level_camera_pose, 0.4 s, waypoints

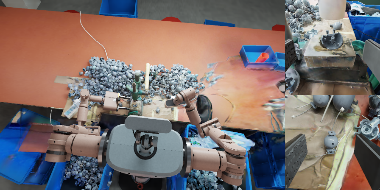R 267 1199 579, 7 95 30, 98 -12 14, 57. L -87 1184 586, 97 25 -2, -2 -1 -100, 82. Camera 1259, 2 87 49, 100 -2 0
R567800395507595530598488514057 L478796397597525498498499400082

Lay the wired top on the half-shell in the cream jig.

R567804395507595530598488514037
